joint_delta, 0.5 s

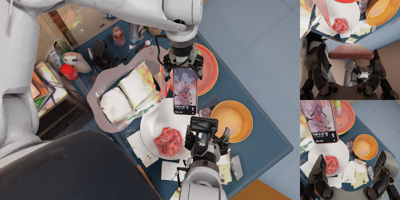R joints -73 -73 63 -135 -73 -8 80, 396 -43 287, 64 47 -61, 68 -70 19, 110. L joints -33 -54 36 -84 -103 57 -33, 441 126 297, -12 -41 -90, 72 -66 20, 92. Camera 210 3 1032, 13 17 -98, 80 -61 0

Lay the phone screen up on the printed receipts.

R551518452505521526515499 L489432542527404464524459
